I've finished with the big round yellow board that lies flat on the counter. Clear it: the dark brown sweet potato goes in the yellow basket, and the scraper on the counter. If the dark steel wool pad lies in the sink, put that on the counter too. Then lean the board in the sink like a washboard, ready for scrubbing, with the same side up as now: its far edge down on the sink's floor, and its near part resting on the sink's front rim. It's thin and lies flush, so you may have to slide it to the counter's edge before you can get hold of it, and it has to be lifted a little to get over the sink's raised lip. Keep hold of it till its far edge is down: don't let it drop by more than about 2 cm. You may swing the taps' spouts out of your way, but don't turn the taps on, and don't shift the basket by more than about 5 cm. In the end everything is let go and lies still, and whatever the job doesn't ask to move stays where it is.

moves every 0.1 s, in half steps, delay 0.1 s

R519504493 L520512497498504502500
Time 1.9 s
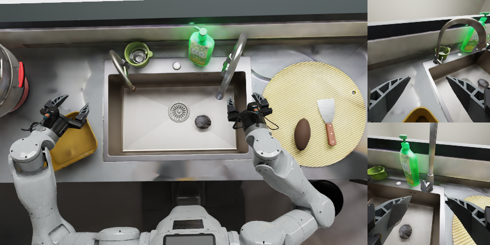C585 R549737293486558580598499518079e609732191 L400737290530558575593499463079e389727167

R536510486498502500500 L540526495496508503500
R570518472e560422425 L575550489495516505500
R589524463496504499500e562404398 L597566486493522507500e493486493
R608534456493506493494 L613574483489524508500e488478500
R608540452493506497494 L612578481488524512500
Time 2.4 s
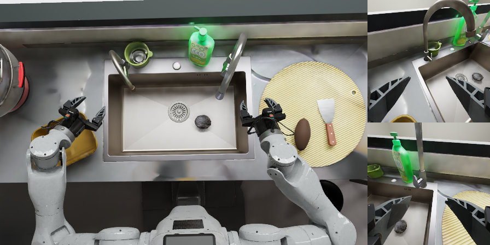C585 R563739288486559580599500517078e617721176 L416747288536562569588501453079e388726167

R611540451492508499494e478514390 L618576480491526510500
R614536453492508501500e482492402 L619574482491526510500
R616534452494508499500 L617574483489526510500e496492547
R615536450492508499500 L617572483491526510500e501502555
R614534453492508499494e488460431 L614572481491526510500
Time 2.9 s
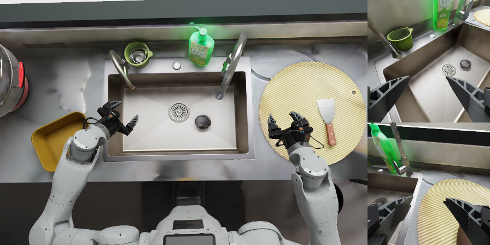C585 R592747275489563577599500514072e612721151 L447769284543572554574505433079e389727176

R614532455494508499494e494448440 L621572482491526508500
R615536450494506499495 L619570484491524506500
R615536450494508499500 L617572483489524508500
R616534452494508499500 L615574483489524508500
R610530453494506499500 L615572483491524508500
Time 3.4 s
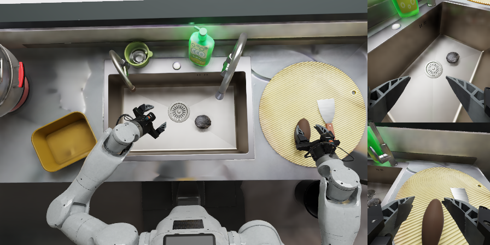C585 R616754265492565575599500510065e610714140 L473786280547579539560504420079e397736190

R614530453494508499494 L613574483489524510500e557524574
R612530453494508499494 L615574483489524510500e563520577
R604528456494506499495 L603568487491522510500
R593524462496504499500 L595564484491522508500
R566516473e501510508 L563544491495514505500
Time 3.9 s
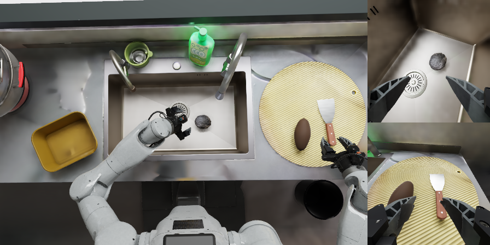C585 R642761255495568573600500507058e610709138 L502803276548585522542501409079e412743206

R545512480498504500500e499518506 L538528496497508505500
R520502497 L514514500
R508502499 L506504499
hold
hold
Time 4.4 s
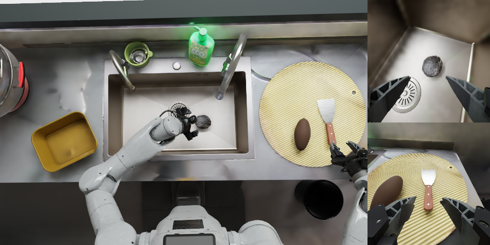C585 R650763251496569572600500505058e611710140 L509808275547587518537500407079e419744212

hold
R497520529498498498494 L520516499
R493540558498498498495 L540532497
R487544569500496500493 L548536494
R488542565 L542534495
R494524537 L524520496
R496508513 L508508497
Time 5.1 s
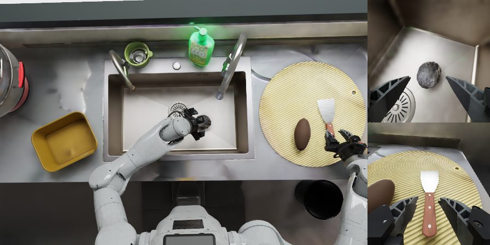C585 R649771264496570572600499506049e616711149 L517815275546587518536500407079e426747213

R502500500
hold
hold
R502504500 L502508502
R502510502 L505516503
R502514502 L506520501502502500500
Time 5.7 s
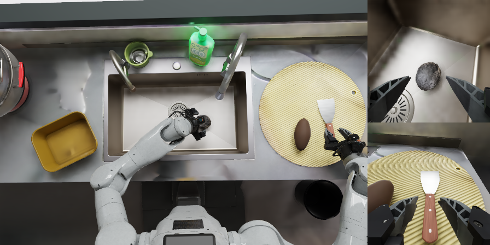C585 R649772265496570572600499506049e616711150 L518816275546587518537500407079e427748213

R502514502 L506520499
R502512500500498502500 L506520499
R500510500 L506516501
R500512502 L506516501
R499512504 L504518501
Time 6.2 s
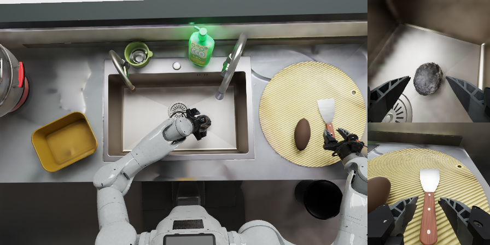C585 R649775265495569572600500507049e616712152 L520820275547586519536501407079e430749213

R499514504 L504520499
R499512506 L504522499
R499514506 L506520499
R499510504 L504516499e503496508
R500504500500500500460 L502506500500500500460e497494509
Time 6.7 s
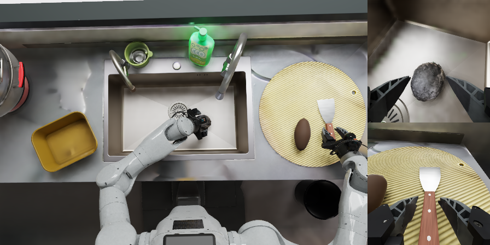C585 R649778266495569572600500507049e617712153 L521825276547586519536501407079e432749213

R500498498500500500460 L496498501500500500460
R500498498500500500465 L496498501500500500460
R500500498500500500475 L498498500500500500460
R498500500500500500475 L500498500500500500460
R498500500500500500475 L500498500500500500460
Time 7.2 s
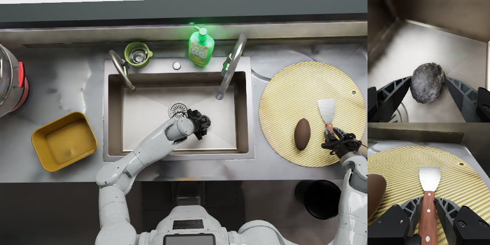C585 R649779266495569572600500507025e617712153 L521825276547586518536501407065e431749213

R489474510 L499476496500496500490
R481448517 L499452492500490500490
R456454564502506500490 L472432492502484498490
R438478600502514500490 L444424495500478498490
R416490617502512500490 L417426502500476498490
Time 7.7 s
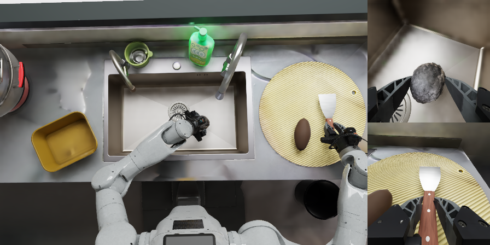C585 R645772274499570572600500501025e618711156 L516815274544587522544501410064e426748211

R414492618502512500490 L413428502502478498490
R404494607500512500490 L404434506502476500490
R404492593500508498490 L400432509503480504490
R437492557500504498490 L444458503502490502490
R434492552499510496490e486548547 L442460506502488502490
